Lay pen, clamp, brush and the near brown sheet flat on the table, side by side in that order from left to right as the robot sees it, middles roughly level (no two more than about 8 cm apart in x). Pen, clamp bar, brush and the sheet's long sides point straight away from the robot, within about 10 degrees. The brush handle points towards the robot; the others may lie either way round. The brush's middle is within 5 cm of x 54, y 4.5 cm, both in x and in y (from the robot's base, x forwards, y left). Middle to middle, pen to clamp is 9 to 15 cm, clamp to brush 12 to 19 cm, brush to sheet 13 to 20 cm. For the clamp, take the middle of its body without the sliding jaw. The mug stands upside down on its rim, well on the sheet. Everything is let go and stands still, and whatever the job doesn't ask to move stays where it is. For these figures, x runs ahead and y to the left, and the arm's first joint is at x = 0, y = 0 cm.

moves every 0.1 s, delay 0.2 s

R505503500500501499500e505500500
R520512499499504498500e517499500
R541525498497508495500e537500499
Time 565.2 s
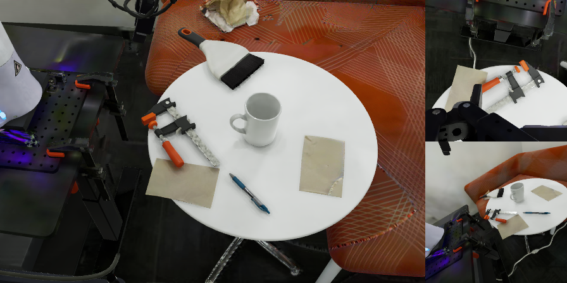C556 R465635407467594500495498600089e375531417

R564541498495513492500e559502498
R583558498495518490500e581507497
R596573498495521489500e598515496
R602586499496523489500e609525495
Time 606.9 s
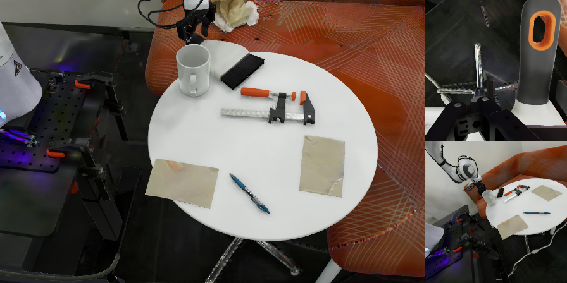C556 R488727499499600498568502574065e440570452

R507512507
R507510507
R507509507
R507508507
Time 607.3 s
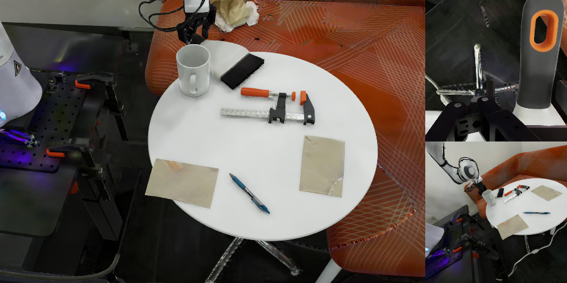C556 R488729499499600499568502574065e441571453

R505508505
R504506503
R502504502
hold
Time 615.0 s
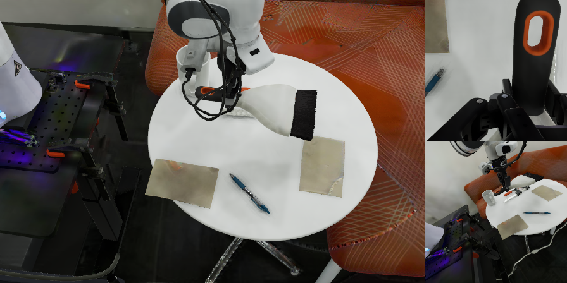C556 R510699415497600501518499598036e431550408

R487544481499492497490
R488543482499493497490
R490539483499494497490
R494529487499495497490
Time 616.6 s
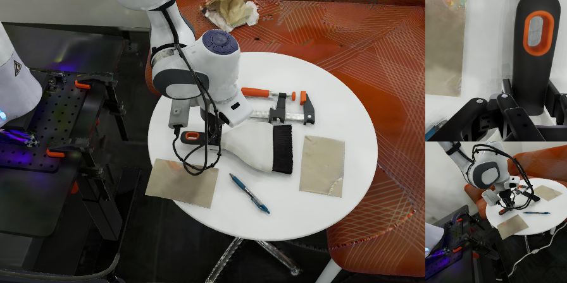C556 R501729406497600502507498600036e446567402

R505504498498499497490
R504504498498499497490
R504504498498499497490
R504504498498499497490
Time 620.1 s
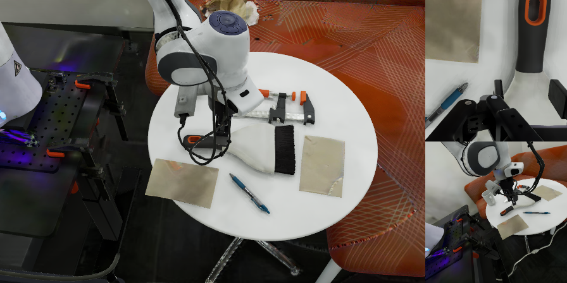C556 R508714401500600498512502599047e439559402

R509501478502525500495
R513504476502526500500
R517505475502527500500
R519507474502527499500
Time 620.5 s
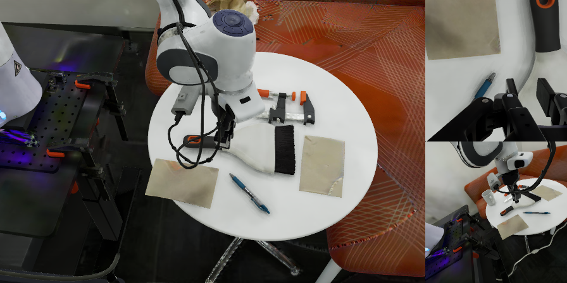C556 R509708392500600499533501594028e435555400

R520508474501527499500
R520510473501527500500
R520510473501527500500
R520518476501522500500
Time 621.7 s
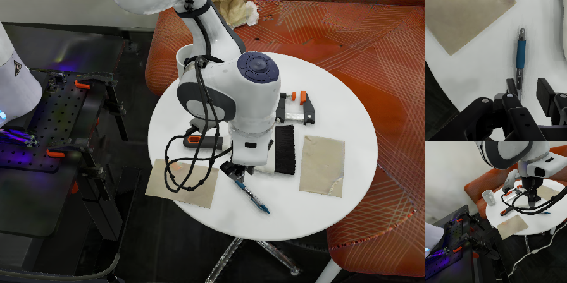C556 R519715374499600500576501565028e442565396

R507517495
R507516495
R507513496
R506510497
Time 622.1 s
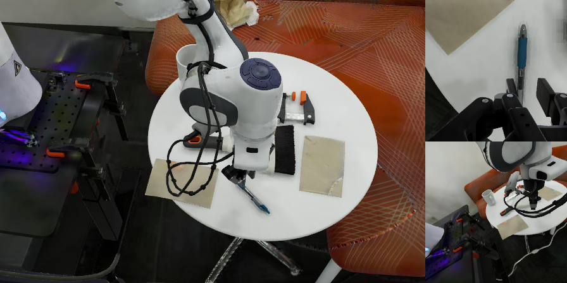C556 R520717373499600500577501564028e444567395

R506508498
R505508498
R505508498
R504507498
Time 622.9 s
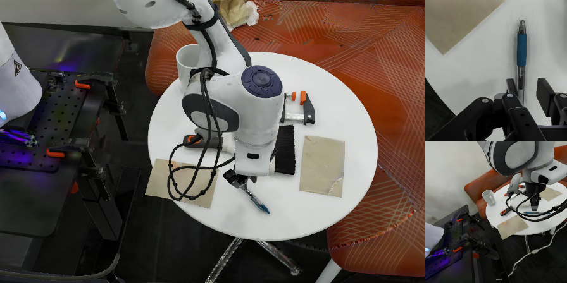C556 R521720372500600501579500562028e445570394

hold
hold
hold
hold
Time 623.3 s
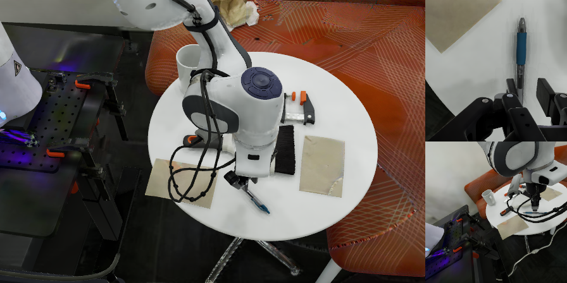C556 R521720372500600501578499563028e446570394

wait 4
R500507500
R501515500
R501515500
R502520500
R503522499
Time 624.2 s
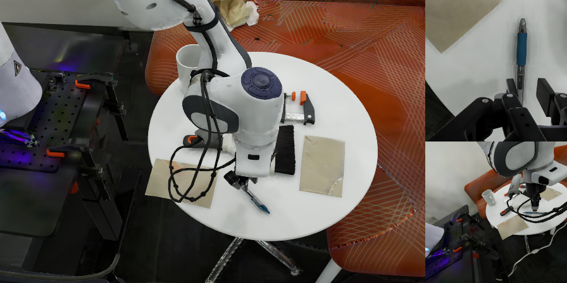C556 R521721372500600500578500563028e446571394

R505522499
R505521499
R505516499
R505515499
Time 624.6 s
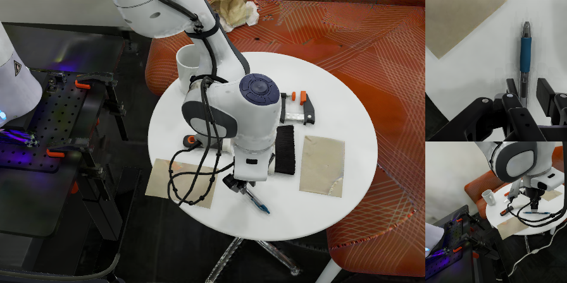C556 R521725372500600500578500563028e447573394

R505514499
R504513499
R504514499
R504514499
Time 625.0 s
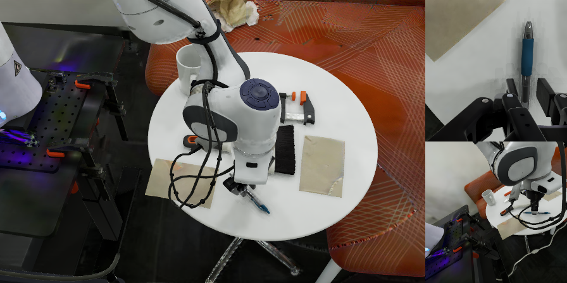C556 R521728372500600500578500563028e449576394

R504512499
R504509499
R504507499
R504506500
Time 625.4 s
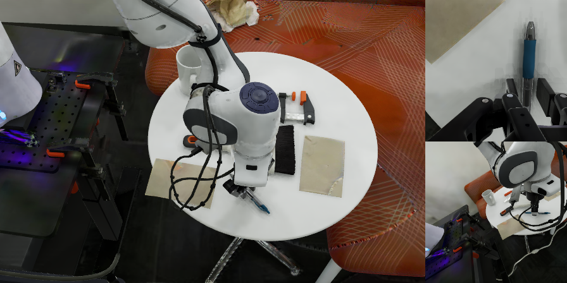C556 R521730372500600500578500563028e449577393

R503505500
R502504500
R501503500
hold
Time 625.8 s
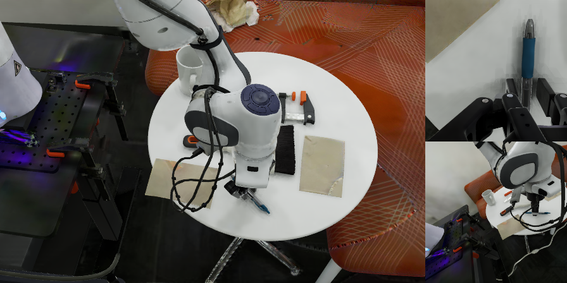C556 R522732372500600500578500563028e450579393

hold
hold
hold
R499501500500501501472
R499501500500501501472
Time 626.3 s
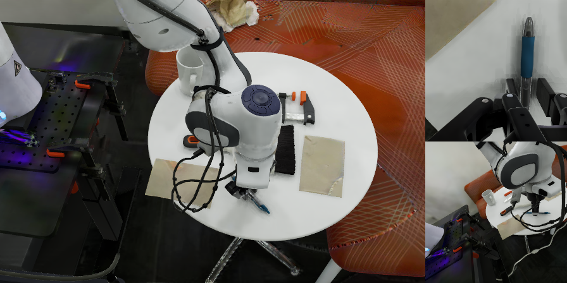C556 R522732372500600500578499563028e450579393

R499501501500501501476
R498499502500501501485
R497498502500501501491
R497498502500500501491
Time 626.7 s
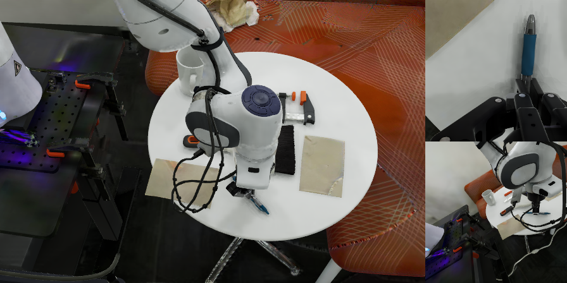C556 R522732371501600500578500563009e450579393

R497498502500500501492
R497498502
R497498502
R497498502
R497498502
R497493502
R497487502
R497476502
R497465501
R496461500
R494461501
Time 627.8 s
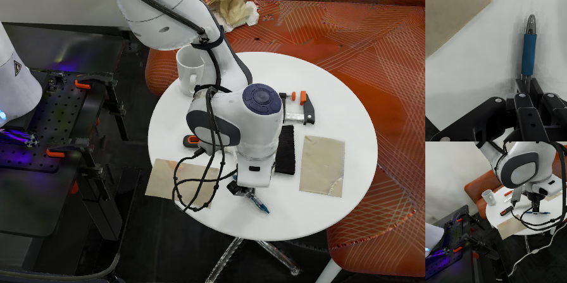C556 R523731372500600500578500563009e450578394

R492470501
R491480502
R491487502
R492491502
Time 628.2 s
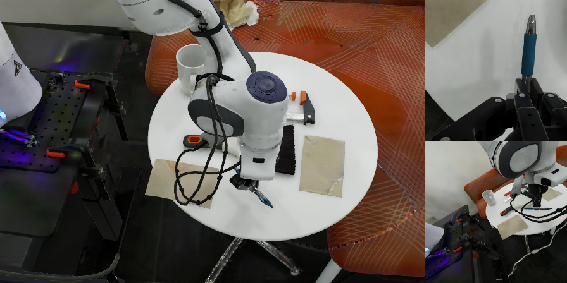C556 R524723371501600500578500563009e448573395

R493492501
R494491501
R495491501
R496492500
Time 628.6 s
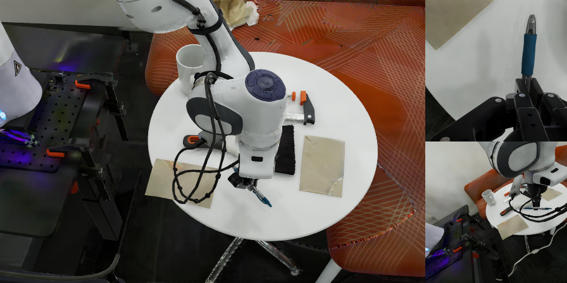C556 R523722372500600500578500563009e447572395

R497495500
R499498499
hold
R500502499
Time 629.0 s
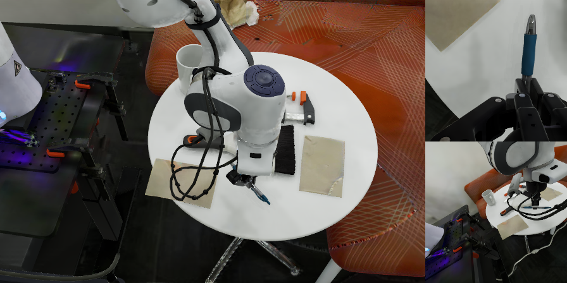C556 R522720372500600500578500563009e446570395

R501503499
R501502499
R502502499
R502502499
R502502500
R502502500
R502502500
R503500510500498499491
R505498519500496499491
R506495532500492499491
R507492542500489500491
R506490544499488500491
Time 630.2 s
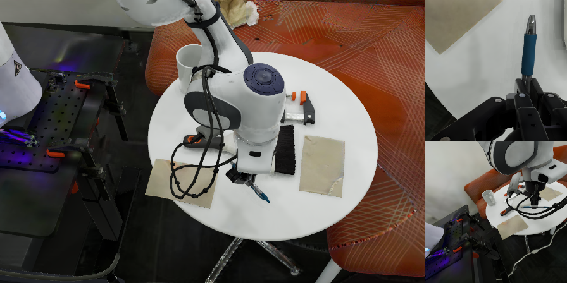C556 R522720374500600501577500563009e446570396

R504488545499487500491
R502486545498486500491
R500485543498486500491
R500486543498486500491
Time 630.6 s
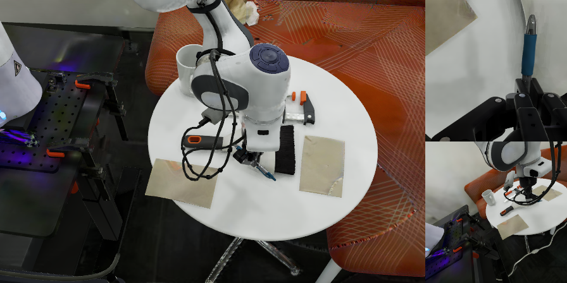C556 R525719388500600502571499570009e447569401

R500487544498486500491
R500488543498486500491
R500490544498486501491
R500492544498486501491
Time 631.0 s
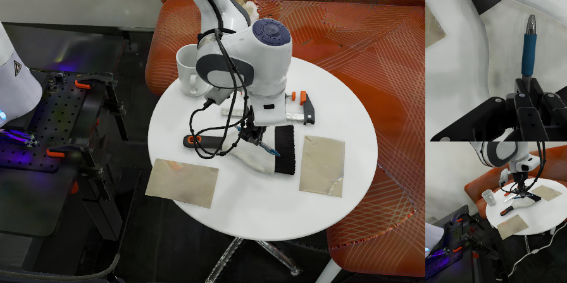C556 R527716402501600502562498578009e447567406

R501493543498486501491
R503494543498486500491
R505494543498486500491
R506495542498486500491
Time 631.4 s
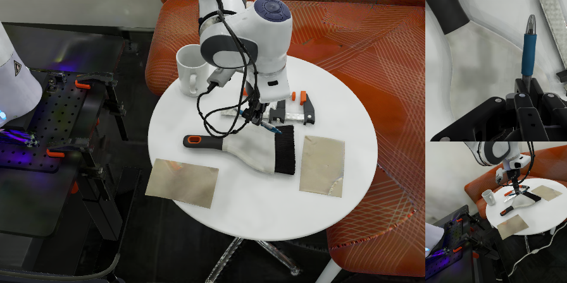C556 R528715416500600502553498585009e447567411

R507496543498486500491
R509498544498485500491
R509500543498486500491
R510504543498485500491
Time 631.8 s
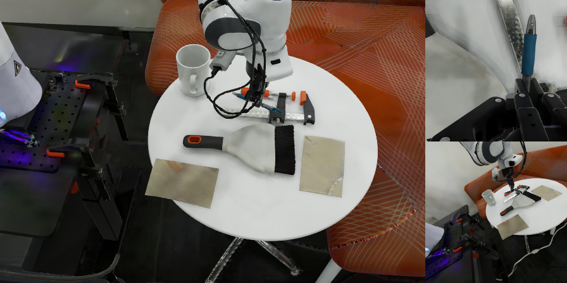C556 R529714430500600502543498590009e447567416

R511507544498485500491
R512510543498485500491
R513512543498485500491
R513514544498485500491
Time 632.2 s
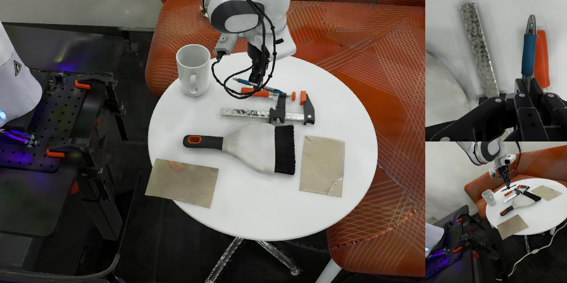C556 R530714444500600502532498595009e448568422

R513515543498485500491
R513516544499485500491
R513517542499485499491
R513517538499486499491
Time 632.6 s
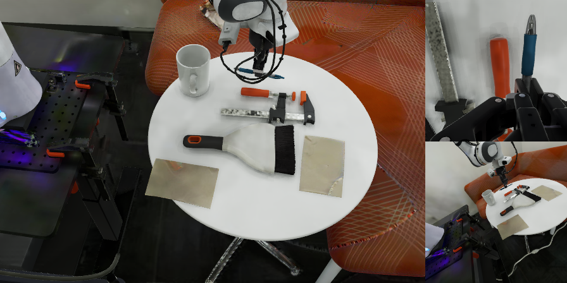C556 R532716457499600501521499598009e450573427

R512514527498489499491
R510518516498491500491
R509520508498493500491
R508521504498494499491
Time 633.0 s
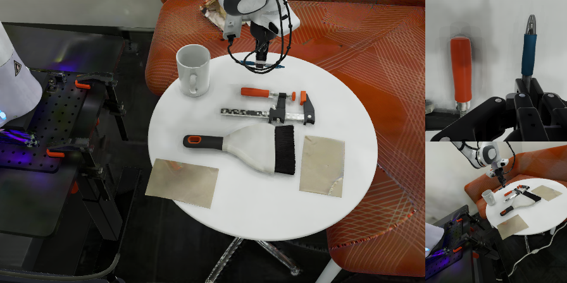C556 R533720468499600502512498599009e452578431

R508521502498495499491
R508517503498495499491
R508515503499495498491
R508513502499496498491
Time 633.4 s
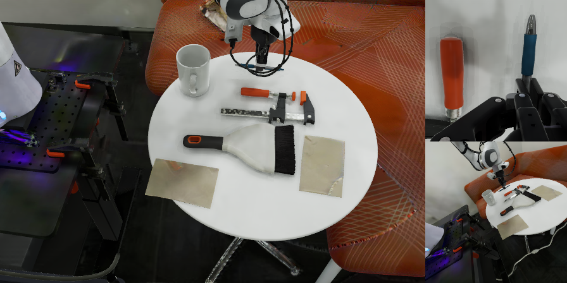C556 R533725469498600501510499599009e454582432

R507513502498496498491
R508514502498496498491
R508512502498496498491
R508510501498496497491
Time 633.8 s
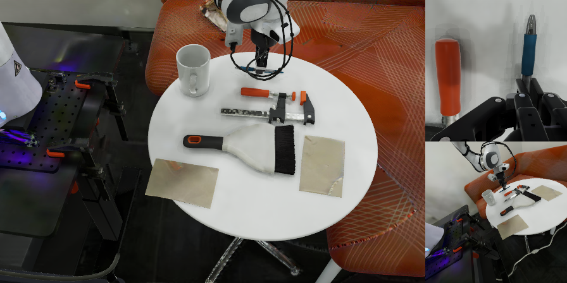C556 R533728469498600502510499599009e455584433

R508507501498496497491
R508505500498496497491
R508504501498496497491
R508504500498496497491
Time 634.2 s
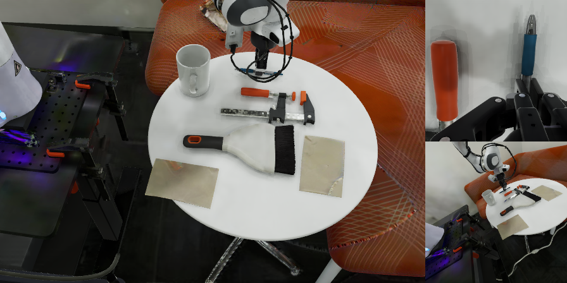C556 R533730470497600502510499599009e455586433

R506504501499496498491
R504503501500497499491
R502502500
hold
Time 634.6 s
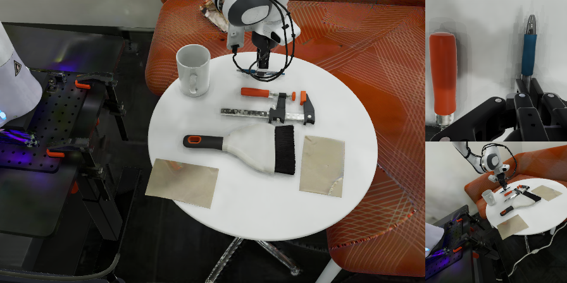C556 R535730470499600500507500600009e455587434

hold
hold
hold
hold
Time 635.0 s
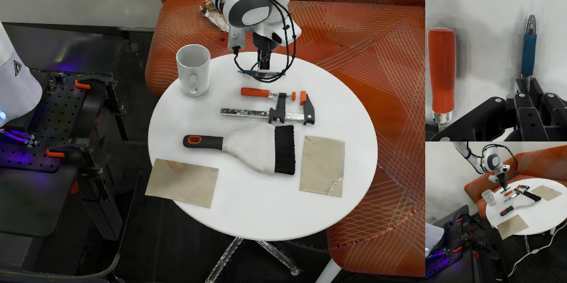C556 R536731470500600500506500600009e456588434

R499499500500501500520
R499499500500501500520
R499499500500501500519
R499499500500501500510
hold
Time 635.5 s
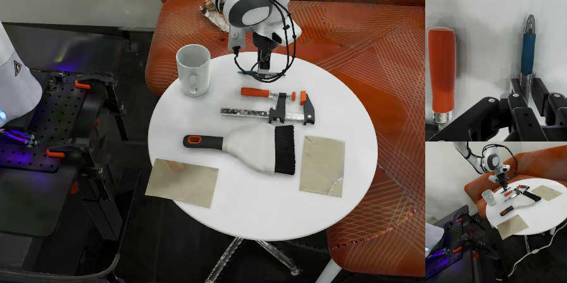C556 R536731470500600500506500600023e456588434

hold
hold
hold
hold
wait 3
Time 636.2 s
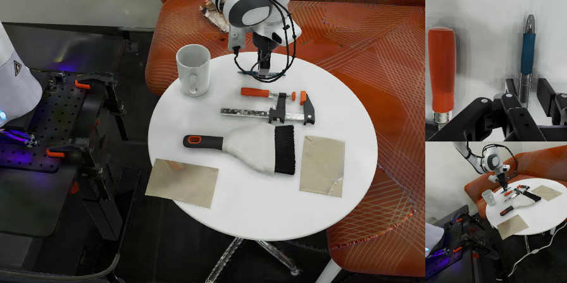C556 R536731470500600500506500600029e456588434

R499490500
R499481500
R494465493500504500520
R488452486500508501520
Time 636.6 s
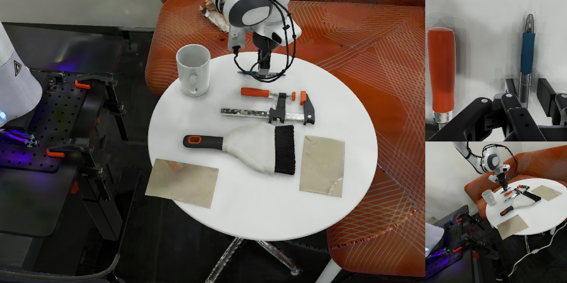C556 R536730470500600500507500600029e455587434

R479453473500514502517
R471459464500519502508
R470472466500517503500
R467483464500518502500
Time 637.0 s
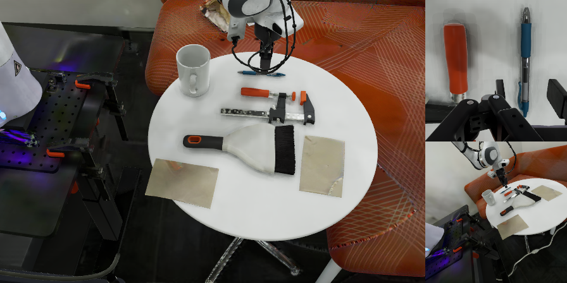C556 R536720467502600500515499599049e453579432

R467490464501520501500
R471494469501517501500
R470495466501518501500
R471494464501520501500
